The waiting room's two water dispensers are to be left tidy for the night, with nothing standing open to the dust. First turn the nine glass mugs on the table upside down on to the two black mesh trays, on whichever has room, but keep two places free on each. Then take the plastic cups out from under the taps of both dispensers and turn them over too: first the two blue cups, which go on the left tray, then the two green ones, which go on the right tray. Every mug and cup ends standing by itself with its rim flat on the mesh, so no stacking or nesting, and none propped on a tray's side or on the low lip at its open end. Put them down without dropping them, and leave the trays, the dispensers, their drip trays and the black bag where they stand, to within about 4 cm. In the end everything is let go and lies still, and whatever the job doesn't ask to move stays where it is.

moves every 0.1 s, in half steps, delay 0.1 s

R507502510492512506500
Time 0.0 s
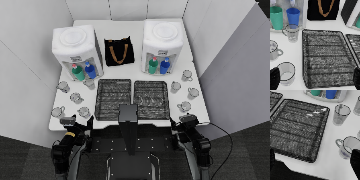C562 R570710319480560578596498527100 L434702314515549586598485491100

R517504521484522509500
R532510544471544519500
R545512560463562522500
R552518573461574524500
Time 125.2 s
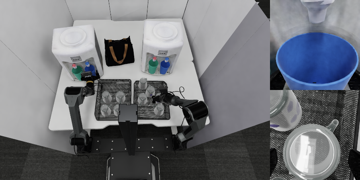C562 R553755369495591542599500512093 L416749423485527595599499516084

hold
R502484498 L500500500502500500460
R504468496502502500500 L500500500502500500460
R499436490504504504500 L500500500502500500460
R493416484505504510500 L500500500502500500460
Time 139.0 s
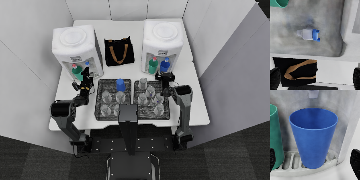C562 R564745423509528596600501490099 L425717398501510599499401510099

R500496506
R500496506
R500496506
R500498504
hold
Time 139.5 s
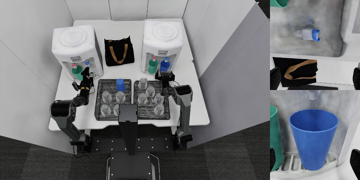C562 R564744424509528596600500491099 L425717398501510599499401510099

hold
hold
hold
R501504514500500500484
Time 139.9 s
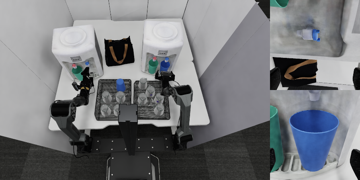C562 R564744424509527596600500491099 L425717398501510599499401510099

R502508530502500500484
R506512548502500500491
R507514560
R505516558
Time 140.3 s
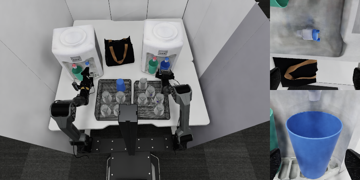C562 R564746430509527596600500491084 L425717398501510599499401510099

R503514552
R502512534
R501508522
R501504510
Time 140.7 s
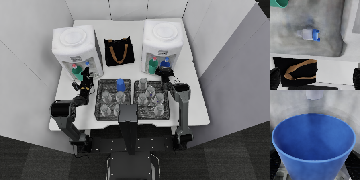C562 R565748438509527596600500491084 L425717398501510599499401510099

R500500504
hold
hold
R500498502500500500460 L510498495500502500495
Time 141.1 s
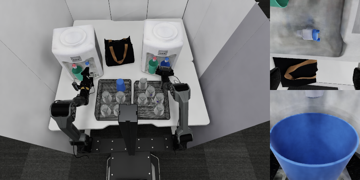C562 R565749439509527596600500491084 L425717398501510599499401510099

R500498502500500500460 L519498489498506500495
R500498500500500500460 L535496478498512500500
R500498500500500500460 L552492469500516500500
R498492492500500500460 L566488463502520498500
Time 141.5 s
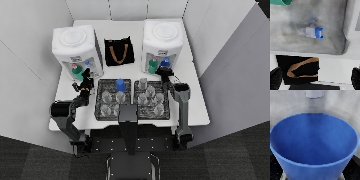C562 R565749439508527596600500491069 L426718397501512599499401512095

R499486484500502500460 L570486462502524498500
R496486458 L570482464504524498500
R493486432 L572478466506526498500
R489468407 L572478468506526498500
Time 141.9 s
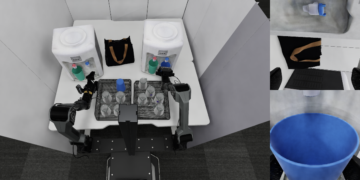C562 R566749435509529595600499491069 L436718390513514598500401514095

R483446393504500504490 L574476468508526498500
R451420403511494529490 L574476468508526498500
R418402422515490553490 L574474468508526498500
R391404440516484573490 L574474470508526498500
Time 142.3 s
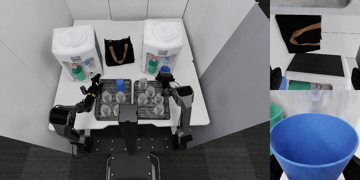C562 R563743421507529595600500492069 L446718386524513596502401513095

R377414446516480583490 L574474470510526497500
R375428446510476587490 L574474472510528497500
R377434442503474588490 L576472472510528497500
R381438438498472588490 L575472474508528496500
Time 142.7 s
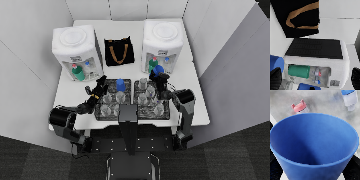C562 R542728412486520597588547503069 L458716381538511592503401510095

R383438432496470586490 L577470476510528497500
R386442426490468586490 L575468478510526495500
R388442422486466585490 L577464480512526495500
R394446416480464583490 L577464484512526495500
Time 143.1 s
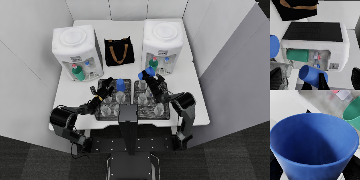C562 R523719402464512592556582511069 L469715377550509586504400508095

R398446413476462581490 L577466484510528495500
R414454419474466569490 L569472487508524494500
R430460428477470559490 L561476487508520494500
R451470445482478543490 L547480490506516494500
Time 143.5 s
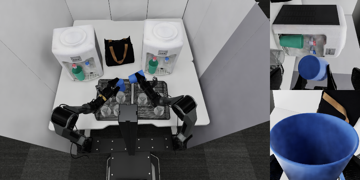C562 R508712390444505583517598505069 L479712375560505580503400505095

R464476456486484531490 L536480494506512496500
R479482471493490520490 L524482497506508496500
R491486482497494512490 L516484499506506496500
R497490488502498506490 L512486499504506496500
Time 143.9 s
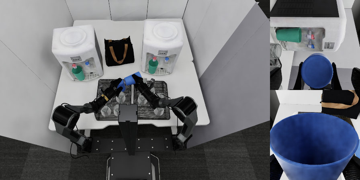C562 R502710385438503578502600498069 L483711374564504577502400503095

R499492490 L510484499504504496500
R499490490 L510484499504504496500
R501492490 L508484500504504498500
R500494492 L508486500
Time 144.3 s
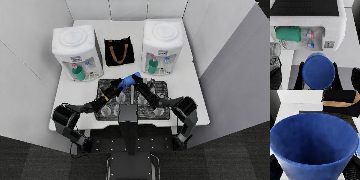C562 R502710385437501578500600498069 L483711374564504577502400503095

R502494496 L506490498
L502494500
hold
hold
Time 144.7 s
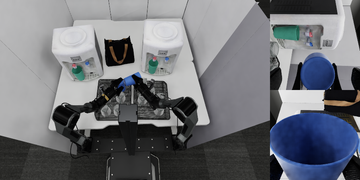C562 R502709384437500578499600499069 L484710374566502575501400502095

hold
hold
L525498511502498498495
L551498523502500498495
L559502527502500500490
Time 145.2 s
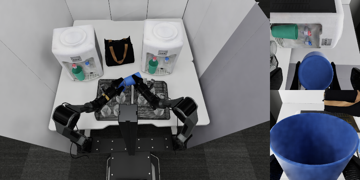C562 R502709384437500578499600499069 L486709374566502575501400501093

L549508527500498502490
L531514520496496504490
L517518513496496504490
L506518508496496504490
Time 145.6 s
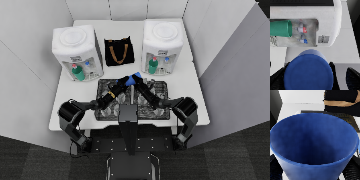C562 R502709384437500578499600499069 L495707378567498574499400499078

L502516506496496504490
L500514504496498504490
R498504500 L500512504498498502490
R498504500 L500508504498498502490
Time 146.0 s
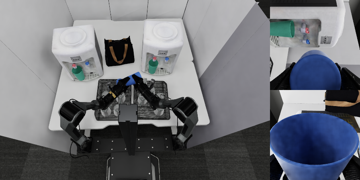C562 R502708384437499578498600499069 L496708378567500575500400500063

R498504500 L500506504500498502490
R498504500 L500504504500498502495
R498504500 L500504504500498502495
R498504500 L500504502500500502495
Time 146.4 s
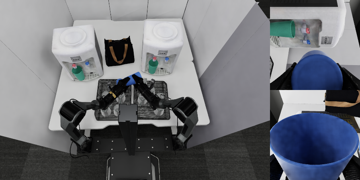C562 R502708384438499578498600499069 L496709378566500575500400500060

R498504500 L498504502500500502505
R498504500 L498504502
R498504500 L498504502
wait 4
R498500498498498500531 L502500498500500500490
R498500498498498500531
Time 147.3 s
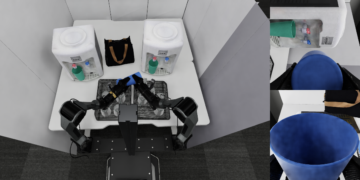C562 R502709384438500578498600499071 L496709378566501575500400501060

R498500498500498500526
R502496502500502500507
R504496504 L498496500
R504496502
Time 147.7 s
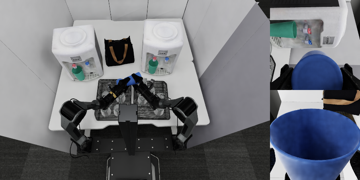C562 R501709383436501577499600498099 L496710378566502575502400500060

R504496504
R524498499 L487492513503494512490
R542500496502502498500 L476488529509490528490
R568518499509504480500 L451480550515484557490
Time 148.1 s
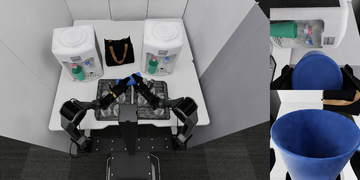C562 R503709383437502577500600498099 L495710379565504576505400500060

R586534506514506465500 L431472565518480577490
R583548514517506449500 L415474566515482593490
R575552518519504441500 L407482559509484599490
R563554525519504437500 L402494545499492602490
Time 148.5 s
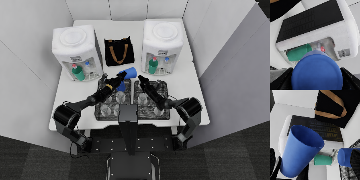C562 R515715385440508580518598503099 L485707390553521582545411494060

R556556531519502435500 L400502535489500602490
R552556539517500435500 L405514521481508593490
R550558547517500435500 L409520513476514587490
R545550558519498435500 L420532504468522580490
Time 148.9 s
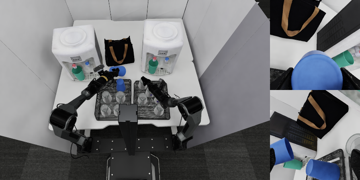C562 R524723390446520582550585513099 L469707396533550580584446498060

R543544566521496435500 L428542498462526572490
R542542574521496435500 L432562493455532566490
R542542576521494435500 L435574487449536561490
R546540580521494437500 L449594483449536549490
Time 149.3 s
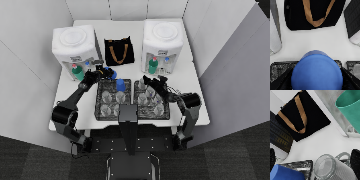C562 R531730400453528584576561523099 L456713397519575563598482492060

R548538585521494437500 L461610482454534540490
R550538587521494439500 L483618487469522522490
R552536589521492439500 L500618492483512511490
R548532577519494447500 L510598497494504504490
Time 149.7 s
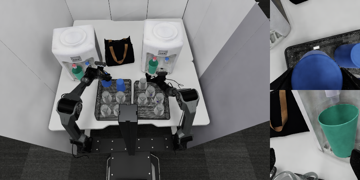C562 R538736414460532586590529532099 L450730395511590542597498477060

R545528566514494455500 L512582499
R534522548510496466500 L512556501
R526518535507496474500 L510538499
R515512519505498486500 L506522498
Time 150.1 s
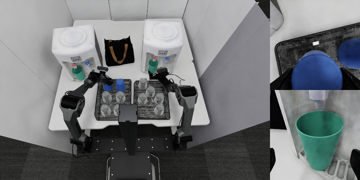C562 R543739423464534587593507536099 L451741395511591540597498477060

R509508510502500492500 L504512498
R508506504 L504508496
R506502504 L504506496
R506502504 L504506496
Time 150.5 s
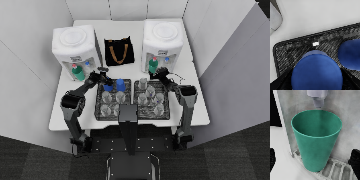C562 R544741425465535587593500537099 L452743395511591541597498478060

R506502504 L504508496
R506502502 L502506496
R506502502 L502504496
R504502502 L500502498
